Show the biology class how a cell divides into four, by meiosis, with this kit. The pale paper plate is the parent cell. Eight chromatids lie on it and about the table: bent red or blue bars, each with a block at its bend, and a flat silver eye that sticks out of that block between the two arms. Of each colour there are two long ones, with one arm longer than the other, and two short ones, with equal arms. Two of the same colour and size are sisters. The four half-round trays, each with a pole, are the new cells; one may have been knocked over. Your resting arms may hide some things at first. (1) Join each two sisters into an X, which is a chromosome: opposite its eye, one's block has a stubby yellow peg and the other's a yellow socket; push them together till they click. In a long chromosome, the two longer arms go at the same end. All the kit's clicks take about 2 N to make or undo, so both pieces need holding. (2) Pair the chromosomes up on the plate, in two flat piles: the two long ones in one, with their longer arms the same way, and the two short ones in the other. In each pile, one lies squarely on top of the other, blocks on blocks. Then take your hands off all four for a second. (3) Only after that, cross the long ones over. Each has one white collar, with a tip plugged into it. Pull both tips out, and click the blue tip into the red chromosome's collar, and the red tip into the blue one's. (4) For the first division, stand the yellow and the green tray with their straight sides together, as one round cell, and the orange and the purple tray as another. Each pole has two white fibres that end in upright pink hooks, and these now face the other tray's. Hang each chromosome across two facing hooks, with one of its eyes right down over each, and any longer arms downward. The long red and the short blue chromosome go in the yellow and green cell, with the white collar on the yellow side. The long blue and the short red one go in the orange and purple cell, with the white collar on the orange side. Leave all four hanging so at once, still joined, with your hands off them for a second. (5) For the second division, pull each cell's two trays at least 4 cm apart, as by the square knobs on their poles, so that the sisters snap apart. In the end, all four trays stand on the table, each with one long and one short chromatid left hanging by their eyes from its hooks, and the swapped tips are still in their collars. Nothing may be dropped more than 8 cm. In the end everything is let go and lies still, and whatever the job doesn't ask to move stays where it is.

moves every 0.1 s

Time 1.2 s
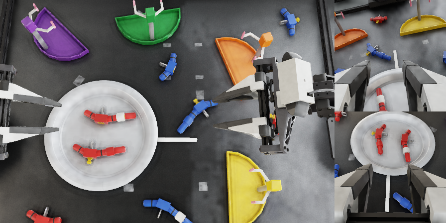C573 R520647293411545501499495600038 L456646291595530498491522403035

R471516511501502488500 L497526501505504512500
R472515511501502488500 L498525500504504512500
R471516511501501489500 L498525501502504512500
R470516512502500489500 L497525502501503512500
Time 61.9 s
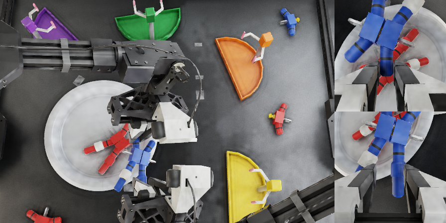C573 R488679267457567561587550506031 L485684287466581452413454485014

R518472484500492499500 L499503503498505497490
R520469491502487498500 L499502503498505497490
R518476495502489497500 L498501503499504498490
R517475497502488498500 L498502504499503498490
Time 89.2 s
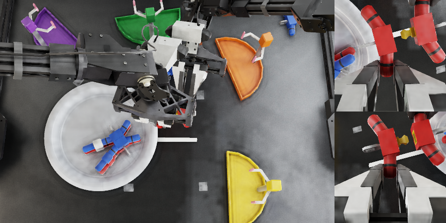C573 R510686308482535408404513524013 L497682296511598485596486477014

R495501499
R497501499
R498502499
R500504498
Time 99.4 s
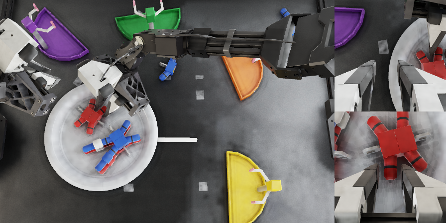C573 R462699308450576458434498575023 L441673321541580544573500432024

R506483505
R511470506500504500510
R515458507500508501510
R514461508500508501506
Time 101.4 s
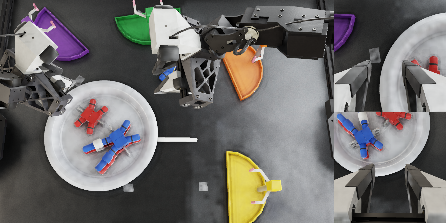C573 R495653309435576492490502600032 L448677322540581543573501432034

R525488501501508499500 L514497502
R531490503501511498500 L516499503
R537486504501513498500 L518499504
R527492503501508498500 L514498502
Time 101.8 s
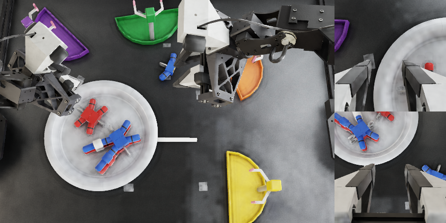C573 R505646310435576501504502600032 L452679322540581543573500432034

R528496505501508498500 L515498503
R534498508500511498500 L517499503
R539495509500513498500 L520500504
R527500507501509498500 L515498503
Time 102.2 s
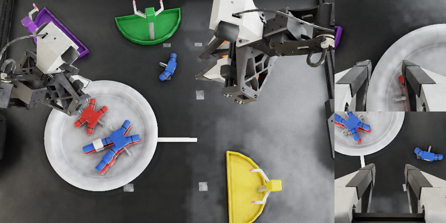C573 R516641312435575510518503598032 L456680323540581543573501432034

R529503510501509497500 L515498503
R534505513501511497500 L517499504
R540505515500513497500 L520499504
R528507512501509497500 L515497503
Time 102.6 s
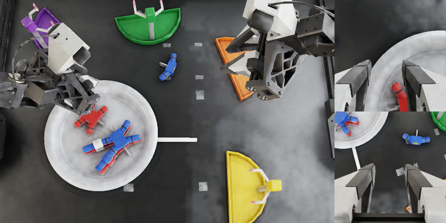C573 R526639315437575518530503595032 L460682324540581543573501432034

R528509515501510496500 L515497504
R533511517500513496500 L517499504
R540511521500515496500 L519500504
R528511516500510496500 L514498504
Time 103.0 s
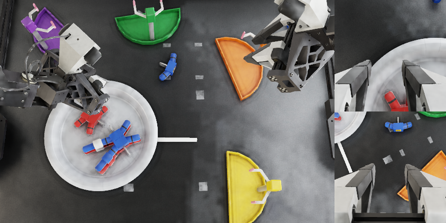C573 R537638319440576526543503590032 L464683324540581543573501432034

R528512516500510496500 L514497504
R533513518500512496500 L517498504
R540512521500515496500 L520498505
R528513516500511496500 L515497504
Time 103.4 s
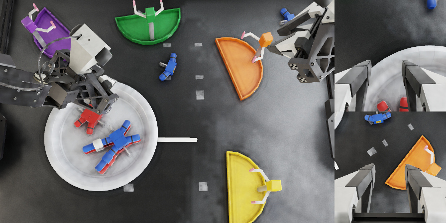C573 R548638324444576534555504583032 L469685325540581543573501431034

R528513515500511496500 L515497504
R532513517499512495500 L517498504
R540512521499515495500 L519498505
R529512516499511495500 L514496504
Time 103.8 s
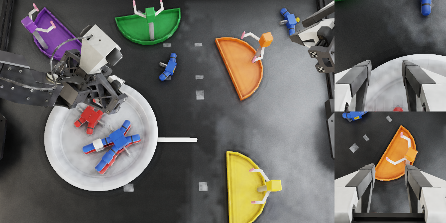C573 R559638329450576541567504575032 L473686325539581543573501431034

R528515516499511495500 L515495504
R531517517499512495500 L517497505
R539518522499516495500 L520498505
R528516517499511496500 L515496504
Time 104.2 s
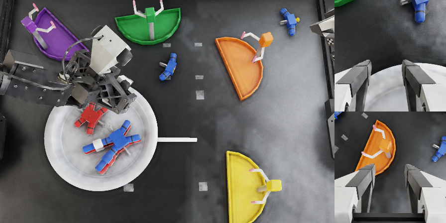C573 R569640334457577548577503564032 L477688326539581543573501431034

R525521517499511496500 L515496504
R526527520498512495500 L516496504
R530531524498515495500 L519496505
R522524518498510496500 L515495504500499497500
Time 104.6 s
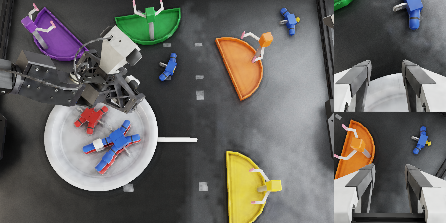C573 R578645340465577553585503552032 L481690327539581543573501431034

R516529517498510496500 L514494504500499497500
R512537519497512496500 L515495504
R513545522497514496500 L516496505500499497500
R511535517498509496500 L513494504500499497500
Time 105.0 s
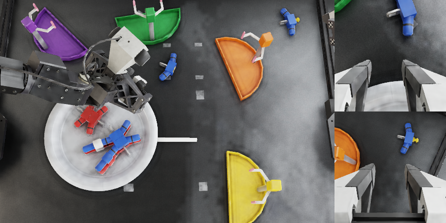C573 R582653345472577557592503540032 L485691327539581543573501431034

R507538515497509496500 L513494505501499497500
R504543516497511496500 L516494506501499497500
R502540513497509495500 L514494505501499497500
R499539511497508495500 L515493505500498497500
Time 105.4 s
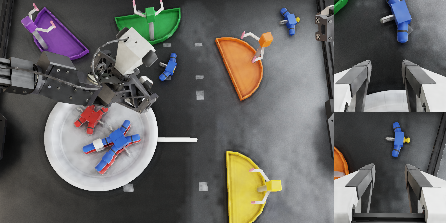C573 R583662351481578560597504526032 L488692328540581543572501431034

R498542511497508495500 L516493505500498497500
R497545511497509495500 L517494505500498497500
R498545510498508494500 L516494505500499497500
R498545509498508494500 L515493505
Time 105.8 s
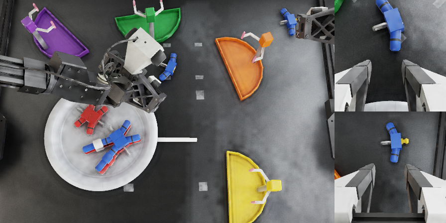C573 R581673355490579561599505510032 L492694328539581543573501431034

R499541509498507494500 L513493505
R501532504497503494500 L511492505501499497500
R502527503498502494500 L510490505501498497500
R501524504498503495500 L509490504500499497500
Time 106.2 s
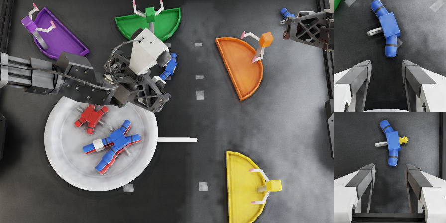C573 R580682358496580561600503502032 L494695329539581543573501431034

R500523504498502496500 L509489504500499497500
R500519504499502496500 L508490504500499497500
R501514502499501497500 L507490504500498497500
R501512501499500497500 L507489504500498497500
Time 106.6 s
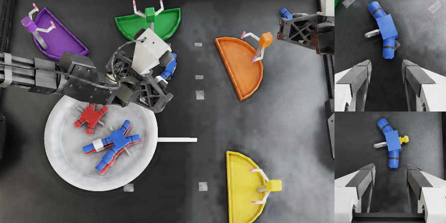C573 R579686359499580560600503498032 L495695328539582543573501431034

R502513501499501497500 L507489504501499497500
R502514502498501496500 L507490504501499497500
R501514502498501496500 L508490504500499497500
R501514502499501497500 L508489504500499497500
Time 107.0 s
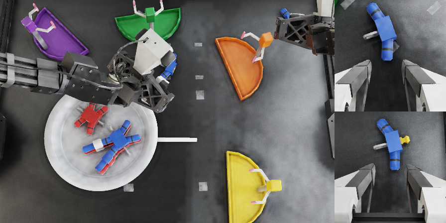C573 R579689360501580560600503494032 L496696329539582543572501431034

R503512500499500497500 L507488504500498496500
R502508500499499497500 L506489503501498496500
R503507499499499497500 L505489504501499497500
R503506498499499497500 L505489503500499497500
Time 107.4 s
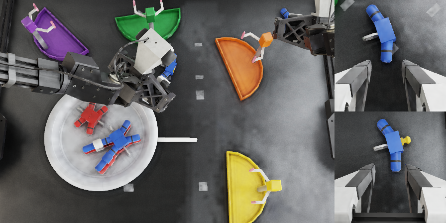C573 R579690360502580560600503494032 L496696329539581543573501431034

R503507498499499496500 L505489503500499497500
R503507498499498496500 L505490503500499497500
R503505499499499497500 L504490503
R503503499 L503491502
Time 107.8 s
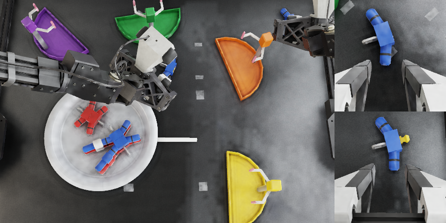C573 R579691360503580560600500494032 L497694329540581543573500432034

R502502499 L501494500
R502501500 L501496500
L501498500
R502501499
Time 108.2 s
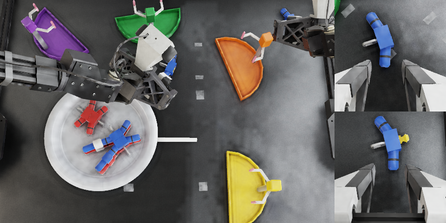C573 R579691360503580559600500495032 L498693330541580543573499432034

hold
R502504501 L501508502
R502509502 L502515504
R504511503 L502523506500501501500
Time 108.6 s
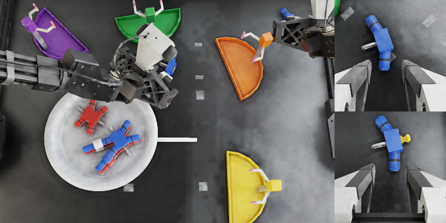C573 R579693361503580560600500495032 L498694330542580544573498432034

R506511503 L501527505
R505509502 L500523504
R504510501 L500517501
R504511501 L499513500
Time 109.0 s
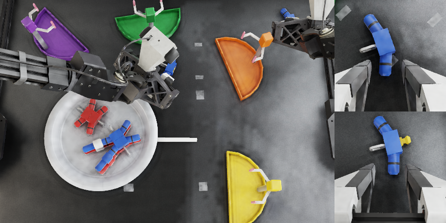C573 R579695362503580560600500495032 L499699332542580543573499431034

R505511501 L498511501
R505511501 L498511500
R505511501 L498511500
R505508500 L498510500
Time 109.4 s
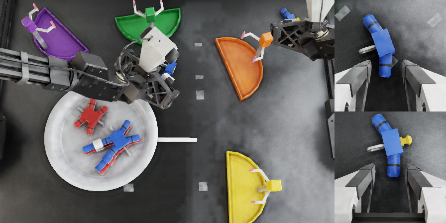C573 R579699363503580560600500496032 L500699332542580543572499431034

R505506500 L497510499499500501495
R505506500 L498509499499500501495
R505505499499501500495 L496510500500500502487
R505503499499501500495 L496510499500500502490
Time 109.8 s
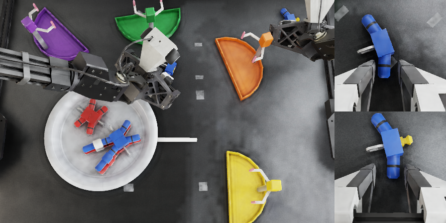C573 R579700363502580559600500496030 L500700332543580543572499431023

R505502498 L497508499500500502495
R504501499 L497505500
R504501499 L498503499
R504502499 L498502500
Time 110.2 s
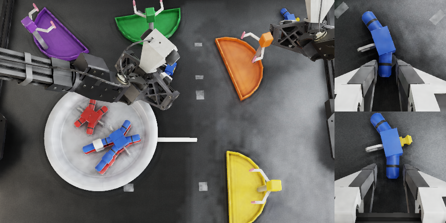C573 R580700363503581559600500496028 L499701332542580543572499431020

R504501499500501500490 L498502500
R502501499500501500490
R501500499500501500495
hold
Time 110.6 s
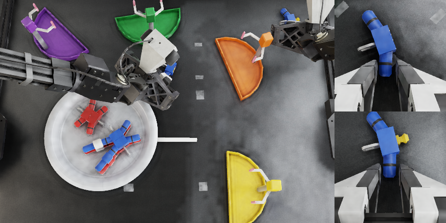C573 R580700363503581559600500494019 L499701332542580543572499431020

hold
hold
R500500500500500500480 L500500500500500500480
R499500500500499500480 L500500500500500500480
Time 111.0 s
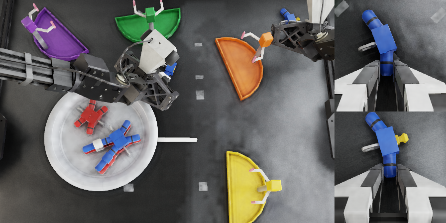C573 R581700363503581559600500494013 L499702332542580543572500431014

R499500500500499500487 L500500500500500500488
R499500500500500500487 L500500500500500500488
R500501499500500500487 L501499500500500500488
hold
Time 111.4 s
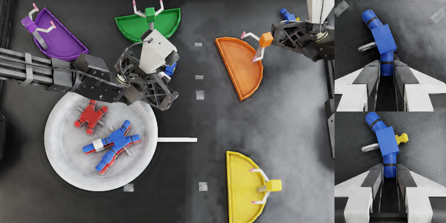C573 R581700363503581559600500494013 L499702332542580543572500431014

hold
hold
hold
hold
hold
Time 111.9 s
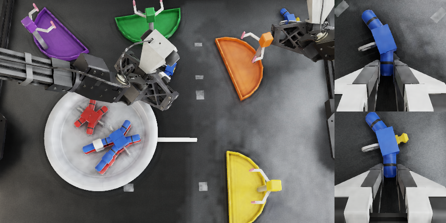C573 R580700363503581559600500494013 L499702332541580543572500431014

R500491500 L500490500
R501482500 L501482500
R501470499500496502490 L498473494497498500490
R501462498501492504490 L498464489494497499490
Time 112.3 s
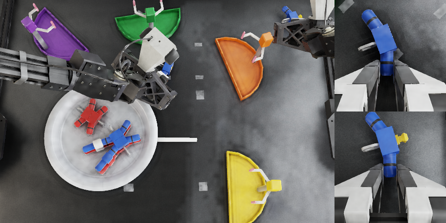C573 R581694362501581558600499500013 L497699331538583542573501431014

R502465496502492505490 L494465478490495499490
R504472495501493505490 L491470469487494500490
R503480495501494504490 L492476467488495500490
R503483496501495504490 L490479464488495501490
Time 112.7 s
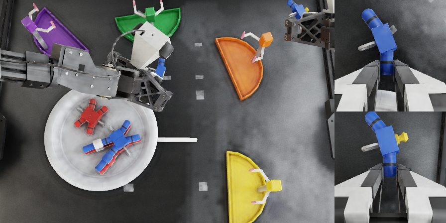C573 R582686359492581559599502510013 L492691323532589533578495438014

R503485496500495504490 L486481463487495502490
R502485497500496504490 L485483463488495502490
R503484498501496504490 L484484463487495502490
R502484497501495504490 L483485461487495503490
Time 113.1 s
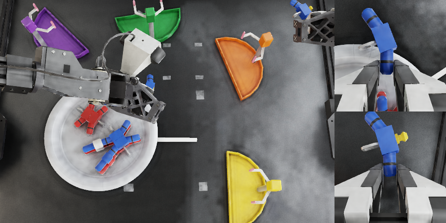C573 R583681357486581558598504518013 L486687311526594520583489445014

R501487499501497503490 L488488470490497502490
R502487498500497503490 L489489473492497501490
R502485497501495503490 L489489474492497501490
R503482496501495504490 L489490475492497501490
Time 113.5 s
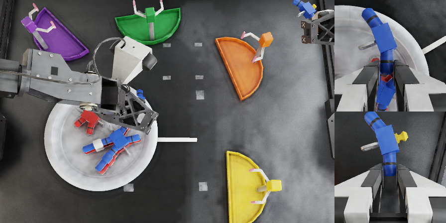C573 R584677356481580556597505526013 L482684302521597511586487451014

R504482496500496505490 L490492477493498501490
R504481495500495505490 L495494486496499500490
R504479495500495505490 L498495493
R504475495501493505490 L500496497
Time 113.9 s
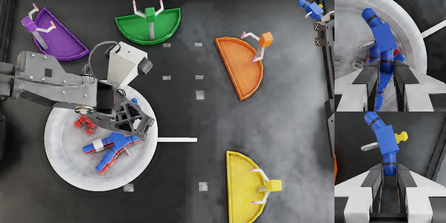C573 R586672352474581553593507536013 L480683298520598506587486453014

R503473494501492506490 L500496497
R503466494502491507490 L501496497
R502461492502489507490 L501497498
R501457489502487507490 L501497498
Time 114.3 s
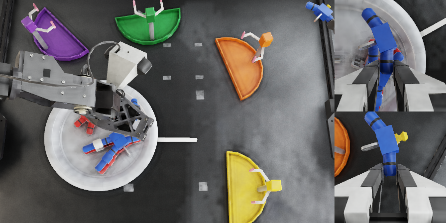C573 R588663346462580547586512549013 L480683298520598506587485453014

R498456485501485508490 L501498498
R497463489501489507490 L501499500
R491465487502488506490 L500499500
R486465482502485506490
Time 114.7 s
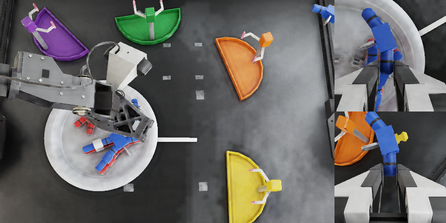C573 R586653339450578538575518563013 L480682297521598506587485452014

R486469485502487506490
R483473485502487506490
R476474482503485506490
R477477484503487506490
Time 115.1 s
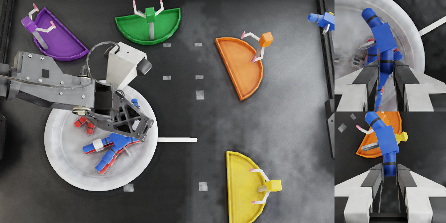C573 R580647332440575528563522575013 L480682298521598507587485452014

R472481482503485506490
R468483482503484507490
R471485484502485506490
R469487484502485507490
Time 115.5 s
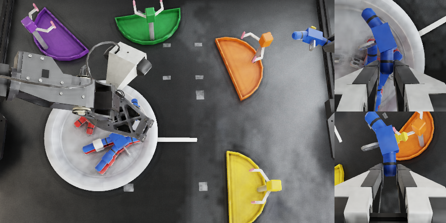C573 R572645324432571517546524585013 L480682298521598507587485452014

R466488484502485507490
R468490486501487507490
R467492485500486507490
R465493485500485507490
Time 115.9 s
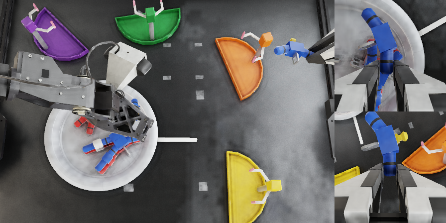C573 R562643317426567505529525592013 L480682298521598507587485452014

R469495486500486506490
R467496484500486506490
R464497485500485507490
R467497486500486506490
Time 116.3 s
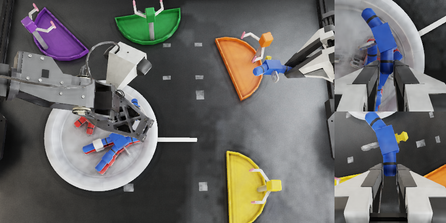C573 R551645310423563490510527596013 L480682298521598507587485452014

R466499487500486506490
R463500489500486507490
R466499491500487507490
R465503492500487507490
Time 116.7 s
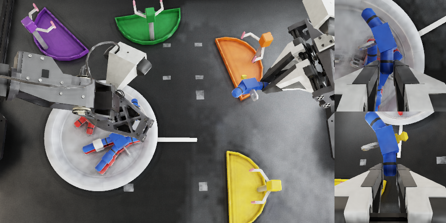C573 R542648305423559475491527596013 L480682298521598507587485452014

R462506494500486507490
R466506495500488506490
R467508496499487507490
R465512498500486507490
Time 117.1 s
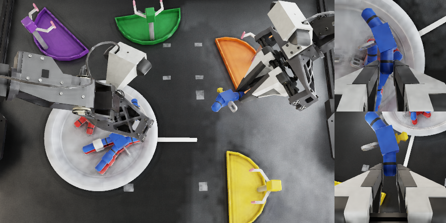C573 R532654302426556462472526592013 L480682298521598507587485452014

R468510499499488506490
R469512500499487507490
R468516502500485508490
R472514504500488507490
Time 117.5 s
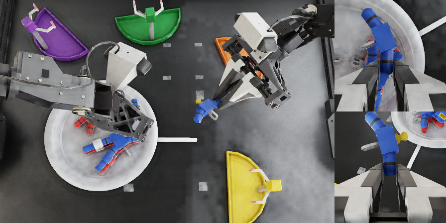C573 R523662301432552448455525585013 L480682298521598507587485452014

R472515504500487507490
R470519505500485507490
R473516505500487506490
R474516504500486507490
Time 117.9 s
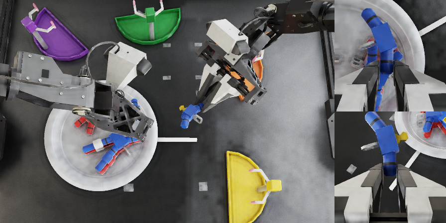C573 R516671302439548437440524576013 L480682298521598507587485452014

R472519504501484508490
R475516504501487507490
R474515504500487507490
R473515504501486507490
